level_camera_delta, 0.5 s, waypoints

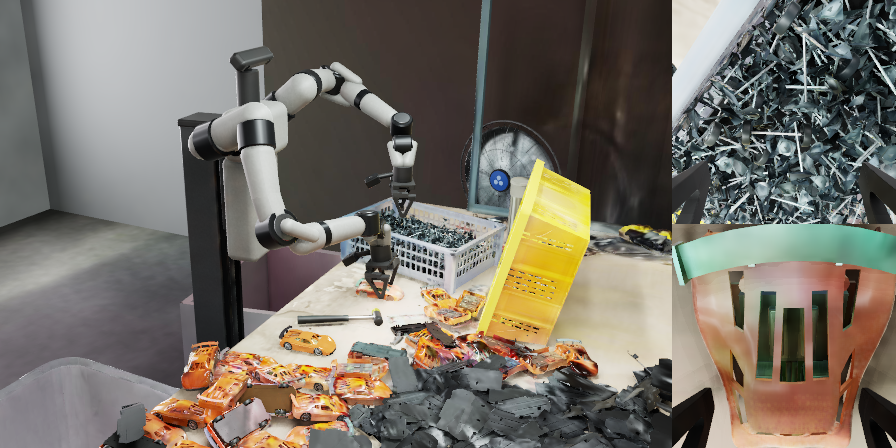R 135 844 1785, 12 99 -5, 35 1 94, 76. L 195 679 1988, 1 100 2, -1 -2 100, 80. Camera 864, 0 34 94, 100 0 0

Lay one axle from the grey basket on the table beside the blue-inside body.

R502465498501498500495 L535543497498505501499
